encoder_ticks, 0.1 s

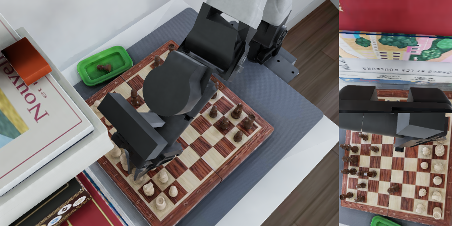R joints 12 84 42 5 9 6, 378 58 58, 81 1 -59, 1 -100 1, 11. Camera 438 209 573, -30 -34 -89, -75 66 -1
2186,3000,2524,2106,2155,2121,11

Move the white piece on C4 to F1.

2186,3000,2524,2107,2155,2121,21
